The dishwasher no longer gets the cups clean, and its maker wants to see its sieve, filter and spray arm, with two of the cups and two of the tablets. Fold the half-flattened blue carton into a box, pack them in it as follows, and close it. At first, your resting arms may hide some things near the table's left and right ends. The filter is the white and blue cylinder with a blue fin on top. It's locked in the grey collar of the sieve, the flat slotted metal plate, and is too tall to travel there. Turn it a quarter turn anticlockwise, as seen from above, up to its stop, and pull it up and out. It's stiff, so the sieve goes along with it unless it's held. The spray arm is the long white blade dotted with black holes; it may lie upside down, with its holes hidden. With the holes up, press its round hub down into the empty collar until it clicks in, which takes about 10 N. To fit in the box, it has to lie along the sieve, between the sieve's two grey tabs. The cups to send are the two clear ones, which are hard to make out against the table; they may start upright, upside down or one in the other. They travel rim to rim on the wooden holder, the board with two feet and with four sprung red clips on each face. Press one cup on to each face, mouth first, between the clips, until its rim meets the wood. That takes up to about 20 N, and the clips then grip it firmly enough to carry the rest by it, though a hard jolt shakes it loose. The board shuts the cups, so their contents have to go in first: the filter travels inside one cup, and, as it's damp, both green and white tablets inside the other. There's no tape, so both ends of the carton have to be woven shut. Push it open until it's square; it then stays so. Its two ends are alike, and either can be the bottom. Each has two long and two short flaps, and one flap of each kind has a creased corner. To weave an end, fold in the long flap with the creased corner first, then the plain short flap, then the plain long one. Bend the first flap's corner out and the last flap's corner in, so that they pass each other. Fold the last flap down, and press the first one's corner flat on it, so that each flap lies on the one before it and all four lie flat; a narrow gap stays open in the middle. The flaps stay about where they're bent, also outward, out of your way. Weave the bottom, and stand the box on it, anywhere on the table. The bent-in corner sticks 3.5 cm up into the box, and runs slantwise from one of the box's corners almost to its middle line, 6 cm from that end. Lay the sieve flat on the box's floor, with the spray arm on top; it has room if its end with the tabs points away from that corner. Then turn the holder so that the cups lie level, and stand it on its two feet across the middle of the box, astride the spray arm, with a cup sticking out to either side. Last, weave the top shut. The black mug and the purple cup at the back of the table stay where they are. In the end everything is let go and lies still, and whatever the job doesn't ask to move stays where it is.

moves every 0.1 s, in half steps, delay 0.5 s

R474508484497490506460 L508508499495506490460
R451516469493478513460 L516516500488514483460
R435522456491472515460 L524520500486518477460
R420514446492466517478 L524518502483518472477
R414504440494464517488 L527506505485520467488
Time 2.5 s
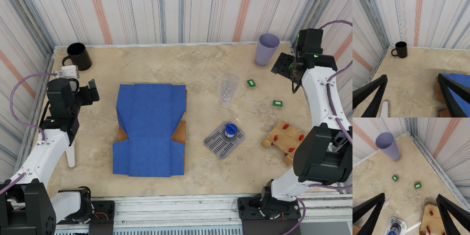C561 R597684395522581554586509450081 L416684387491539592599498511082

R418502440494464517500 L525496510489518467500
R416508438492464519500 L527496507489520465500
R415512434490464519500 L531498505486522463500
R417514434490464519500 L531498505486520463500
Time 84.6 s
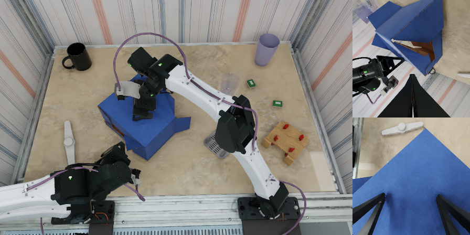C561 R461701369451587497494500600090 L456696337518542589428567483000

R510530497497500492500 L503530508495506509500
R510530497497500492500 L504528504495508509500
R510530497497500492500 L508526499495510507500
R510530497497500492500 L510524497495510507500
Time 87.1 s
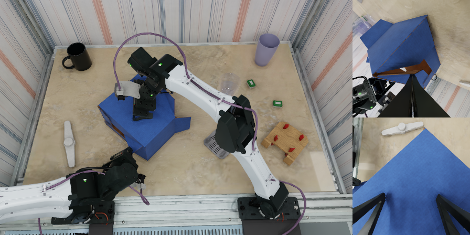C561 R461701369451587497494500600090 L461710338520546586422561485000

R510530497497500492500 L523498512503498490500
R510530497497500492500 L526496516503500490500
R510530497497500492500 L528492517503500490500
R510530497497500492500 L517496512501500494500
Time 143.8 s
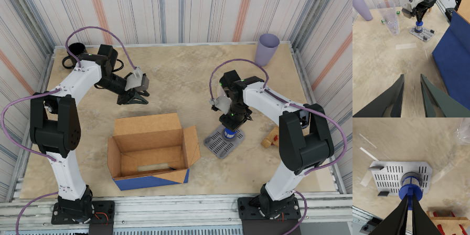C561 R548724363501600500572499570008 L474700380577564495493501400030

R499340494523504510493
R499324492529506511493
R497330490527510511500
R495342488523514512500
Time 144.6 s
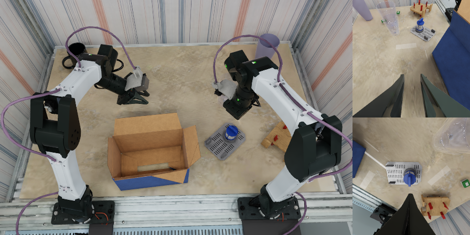C561 R547695365497600509573496568000 L474700380577564495493501400030

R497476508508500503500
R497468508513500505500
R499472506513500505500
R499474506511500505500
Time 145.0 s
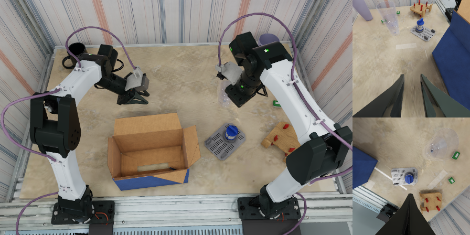C561 R546688365497599511575496565000 L474700380577564495493501400030

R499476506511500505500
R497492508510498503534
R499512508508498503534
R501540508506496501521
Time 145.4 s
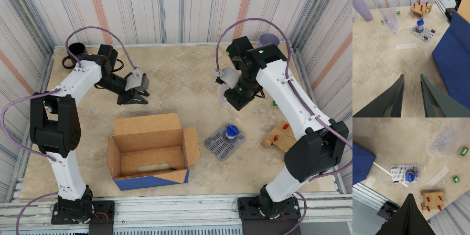C561 R546688365496599511575495565000 L474700380577564495493501400030

R502566504502496500500
R506574501498496498500
R506566503500496500500
R507554505500498500500
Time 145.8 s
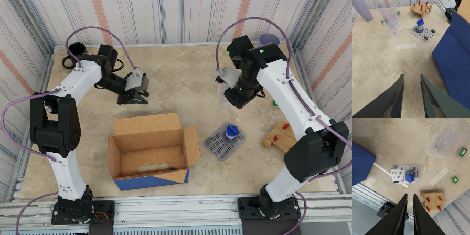C561 R546687366496599513575495566032 L474700380577564495493501400030

R505536506
R502530504502498500500
R504534500498498500500
R507538493
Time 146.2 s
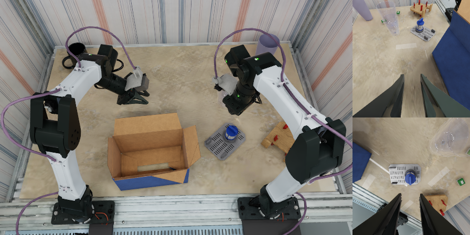C561 R546698365497600509574496567033 L474700380577564495493501400030

R507536493496498498500
R506532495
R506530495496498498500
R505532493
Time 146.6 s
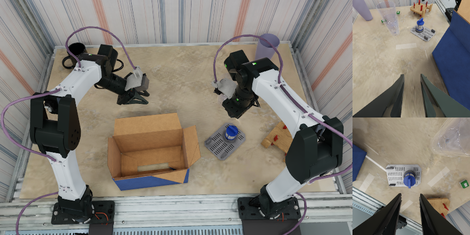C561 R547702365498600508573496568033 L474700380577564495493501400030

R507534491494500497500
R507530493494500497500
R506524495
R506524497
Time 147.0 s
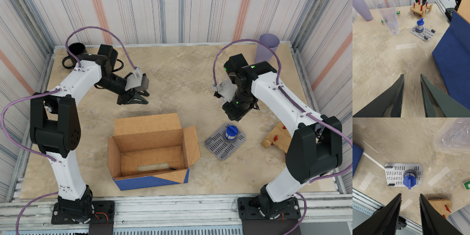C561 R547705364498600507573496569033 L474700380577564495493501400030

R506524497
R506524497
R506524495
R506520495
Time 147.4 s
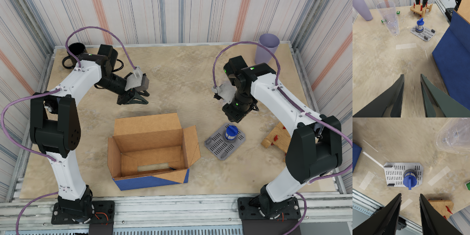C561 R547706364498600507572497569033 L474700380577564495493501400030

R504510498
R502504502
hold
hold
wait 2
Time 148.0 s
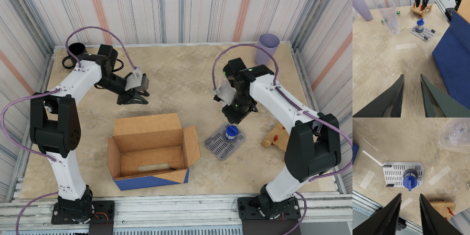C561 R548709363499600505572497569033 L474700380577564495493501400030

R502510498
R504522496496500500500
R505536493494500499500
R504544496494502499500
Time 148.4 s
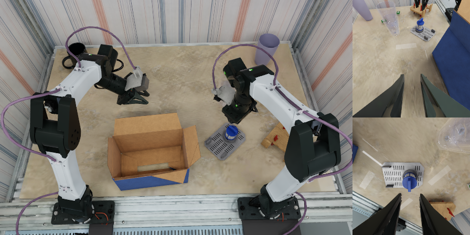C561 R548709364499600505572497569033 L474700380577564495493501400030

R502530500
R500526502
R499522506
R498520502
R498520504
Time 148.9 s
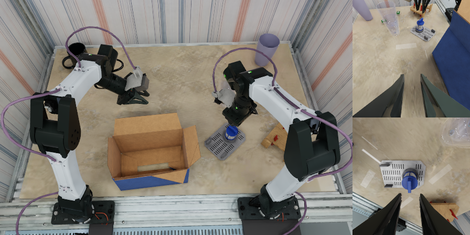C561 R549714362500600501572499569033 L474700380577564495493501400030

R499518506
R498518504
R498516500500500500500
R500514498498500500500
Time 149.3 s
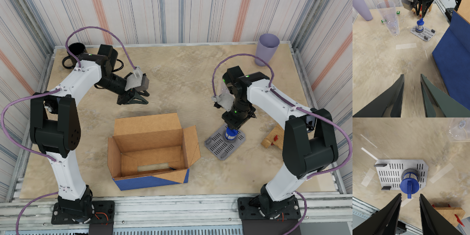C561 R549719362501600500573499569033 L474700380577564495493501400030

R500516498
R500514496498500498500
R500510496
hold
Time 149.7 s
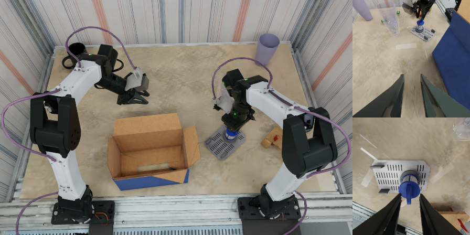C561 R550722362501600501573499569033 L474700380577564495493501400030

hold
hold
hold
R498500498498500500467
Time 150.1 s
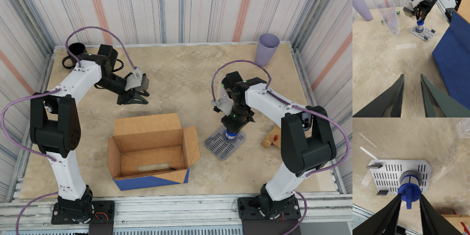C561 R550724361501600499573500569033 L474700380577564495493501400030

R498500498498500500467
R500500498498500500488
R500498500500500500493
R500498500500500500493
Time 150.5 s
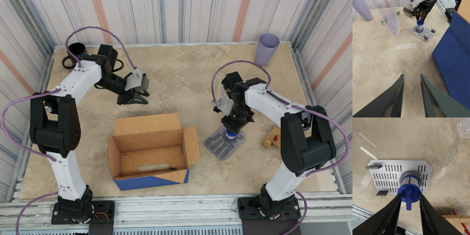C561 R550724361501600500573500569033 L474700380577564495493501400030

R500498500500500500493
hold
hold
hold
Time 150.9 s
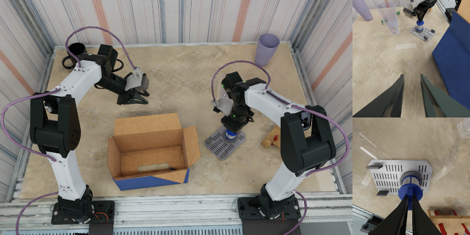C561 R550724361501600499573500569008 L474700380577564495493501400030

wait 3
R501484494496500498493
R505470487494500499493
R501460492
R496454500
R485458514502500500493
R480466520504500502493
R459478532
R440484540
R425486552502504500493
R423484552502506500493
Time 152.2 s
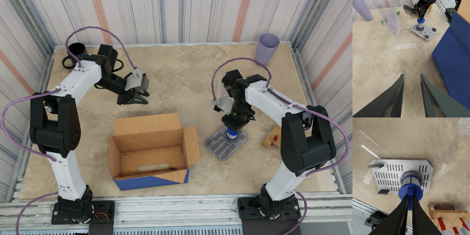C561 R550720361502600497573501569008 L474700380577564495493501400030

R440484540500508500493
R447484537500516500493
R449484535500522500493
R451484535500530500493
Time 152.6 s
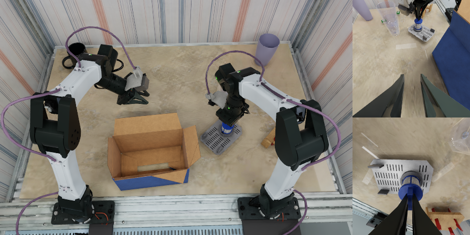C561 R542719367502600498571500570008 L474700380577564495493501400030

R453486533502536500493
R464486526500546500493
R472486523500552500493
R476486520500556500493
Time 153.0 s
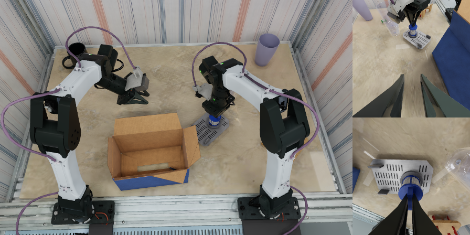C561 R532719375502600498574500567008 L474700380577564495493501400030

R476486518500558500493
R476486518500558500493
R476486516500558500493
R476486516500560500493
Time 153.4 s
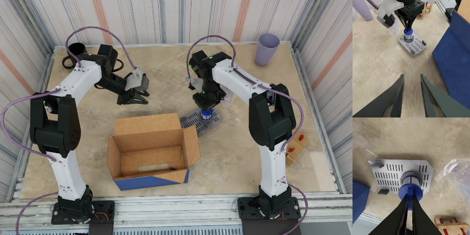C561 R526719381501600498585500552008 L474700380577564495493501400030

R476486516500560500493
R476488516500560500493
R476488516500558500493
R477488514498558500493
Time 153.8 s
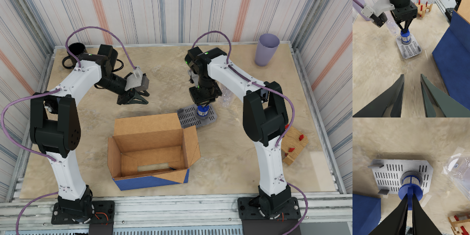C561 R522719385501600498596500528008 L474700380577564495493501400030

R477488514500558500493
R477488514498558498493
R477488512498558498493
R479490512498552500493
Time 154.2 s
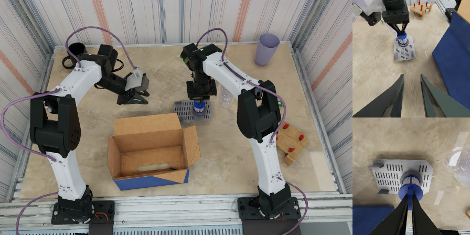C561 R519719388501600498600499501008 L474700380577564495493501400030

R484490506500546500493
R486494503500534500493
R485498508502526502493
R485508510504516504493
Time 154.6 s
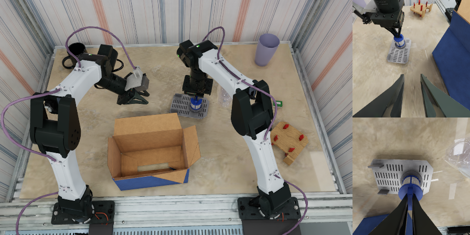C561 R516719393500600499596499471008 L474700380577564495493501400030

R487514507504510504493
R487516509506506503493
R487514507506504503493
R487510507504502504493
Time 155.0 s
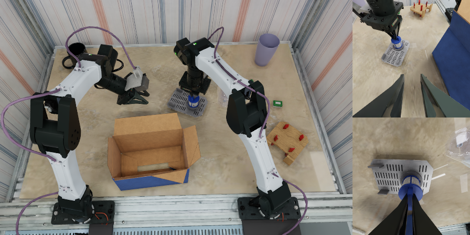C561 R514719394500600499590499457008 L474700380577564495493501400030

R488508505
R490510501504502502493
R494514499
R492506499
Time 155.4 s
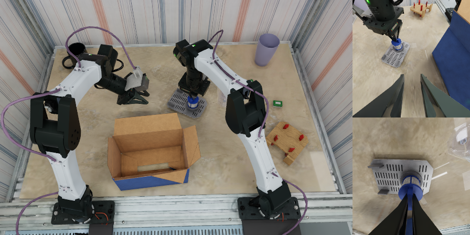C561 R514722394500600498589499454008 L474700380577564495493501400030

R492500501
R492500501
R492500501
R492500501
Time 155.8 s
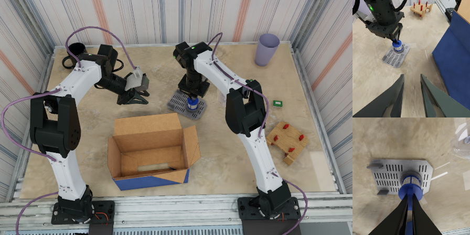C561 R514725394501600498588499453008 L474700380577564495493501400030

R492500501
R492500501
R492500501
R492500501
R494500501
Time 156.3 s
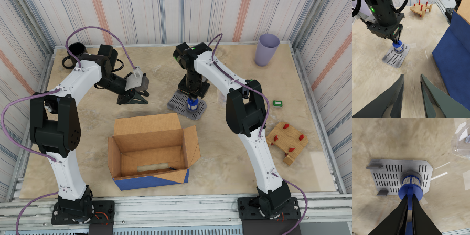C561 R514725394500600498588499453008 L474700380577564495493501400030

R494500501
R494500501
R494500501
R494500501
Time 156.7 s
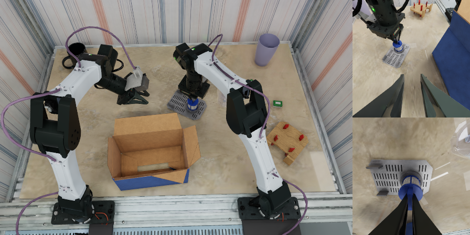C561 R514725394501600499588499452008 L474700380577564495493501400030

R496500500
R496500502
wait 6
R498500502498500500527
R498500502498500500527
R500500500498500500519
R510502499
R516502498
R516502498496502496500
R516500496496502496500
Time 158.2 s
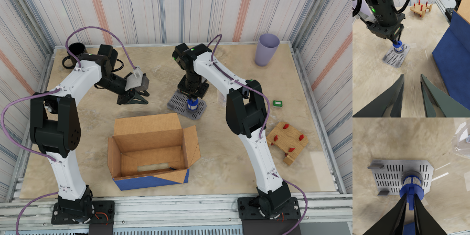C561 R512724395499600501588502453033 L474700380577564495493501400030

R514498495
R515480490
R517462486496500496500
R517438488500500496500
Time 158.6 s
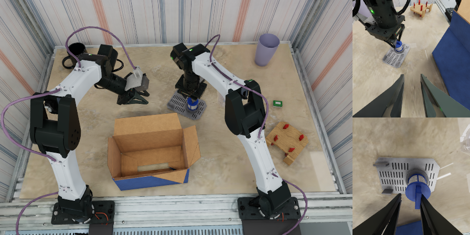C561 R511725395498600501588502453033 L474700380577564495493501400030

R519422490504502498500
R532418497510506499500
R544414502516510498500
R571388505526518497500
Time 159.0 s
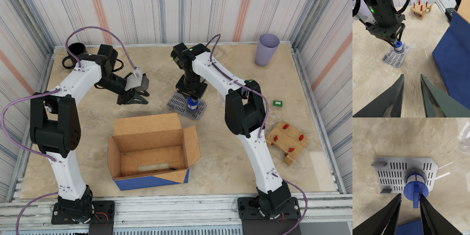C561 R512723394499600499588501453033 L474700380577564495493501400030

R595364505534522495500
R612360499535528492500
R622368498535530490500
R620408494527532487500
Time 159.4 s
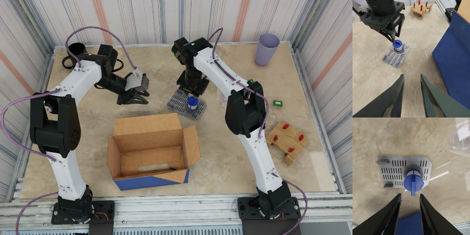C561 R514717394499600500588501452033 L474700380577564495493501400030

R614442495521532484500
R606464494514530483500
R572474497513522487500
R566476498513520489500
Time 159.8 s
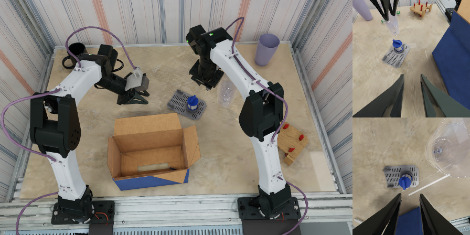C561 R530697395501599515580508441033 L474700380577564495493501400030

R562474494515518488500
R564472494515520490500
R553478505518516494500
R537484512520512496500
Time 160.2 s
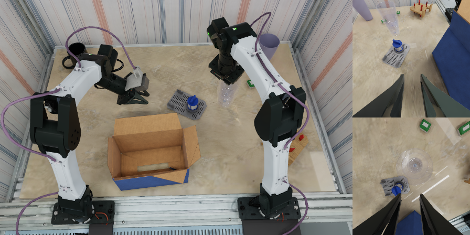C561 R543694394509598516573505432033 L474700380577564495493501400030

R523486512520508498500
R515488511518506498500
R513484509518504498500
R513484507516504498500
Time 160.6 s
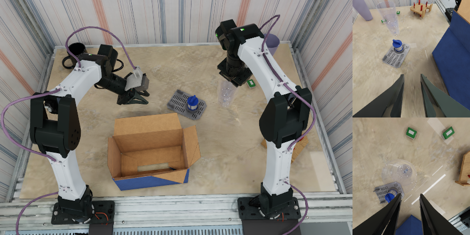C561 R551695393514598515567501426033 L474700380577564495493501400030

R515486505516504498500
R515486505516504496500
R515488505516504496500
R513480507516504498500
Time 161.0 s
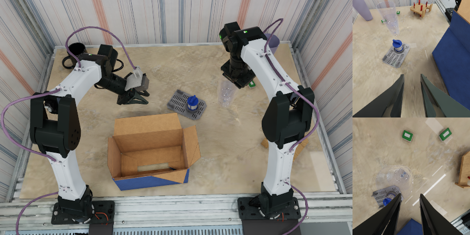C561 R553698393515598514566501425033 L474700380577564495493501400030

R513476507516504498500
R513470507518504498500
R513470505516504498500
R513472505516504498500
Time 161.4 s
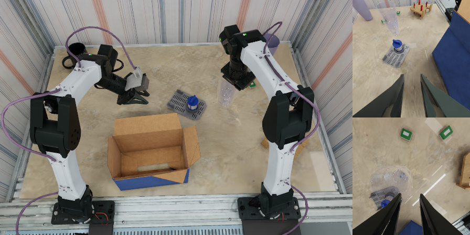C561 R553701393515598514566500425033 L474700380577564495493501400030

R513470505516504498500
R511472505514502499500
R507480505510502497500
R502496504
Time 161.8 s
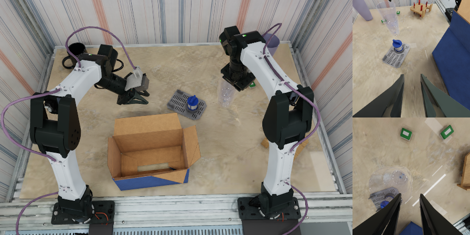C561 R553701393515598514566501425033 L474700380577564495493501400030

R500506502
R498508500
R498506498
R498506498
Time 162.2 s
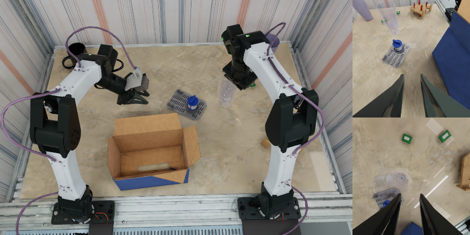C561 R555697393515597520565505424033 L474700380577564495493501400030

R498506498
R498506500
R498506500
R498506500
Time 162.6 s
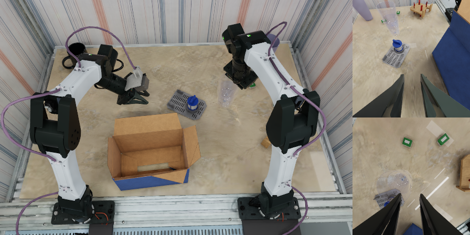C561 R555697394516596521564505424033 L474700380577564495493501400030

R498506500
R497516506500500502500
R495526515502500502500
R496534517
R494536517
R495538515
R497538512
R497534512
R499530510
R501528506
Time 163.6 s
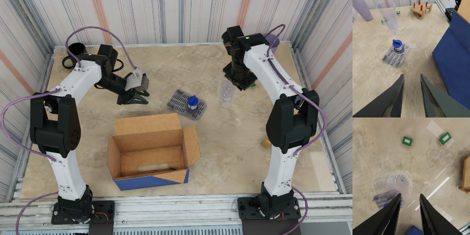C561 R555700394516596521564506424033 L474700380577564495493501400030

R502530502496498500500
R504526502
R502520504
R502518504
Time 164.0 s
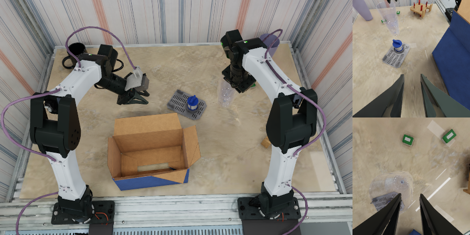C561 R555705395516596522564507424033 L474700380577564495493501400030

R502512504
R502510504
R502510502
R502510502
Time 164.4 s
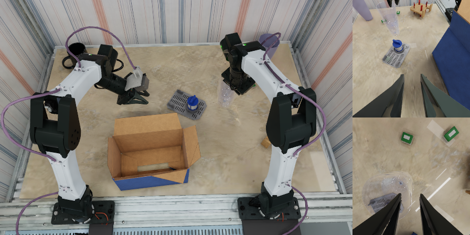C561 R555707395516596521564506424033 L474700380577564495493501400030

R500510502
R498510500
R498508500
hold
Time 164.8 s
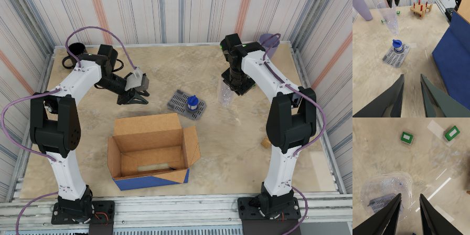C561 R555707395516596522564506424033 L474700380577564495493501400030

hold
hold
hold
hold
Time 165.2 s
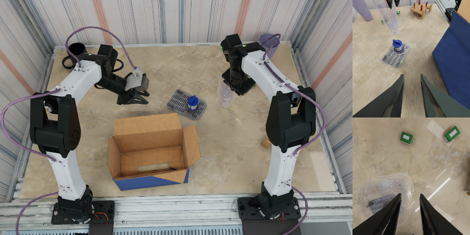C561 R555709395517596521565505424033 L474700380577564495493501400030

hold
hold
R500500500500502500466
R500500500500502500466
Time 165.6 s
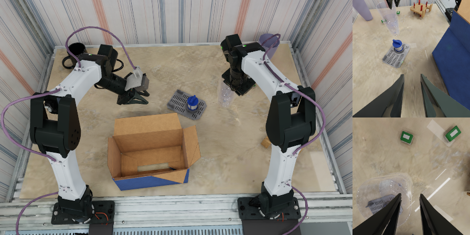C561 R555709395516597521565505424033 L474700380577564495493501400030

R500500500500502498487
R500500500500500498493
R500500500500500498493
R500500500500500498493
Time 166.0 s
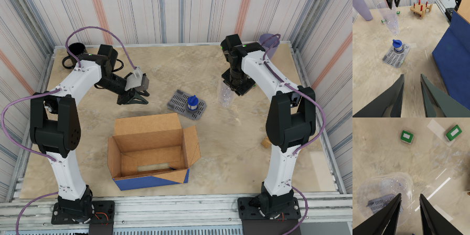C561 R555709395516597520565506424013 L474700380577564495493501400030

hold
hold
hold
hold
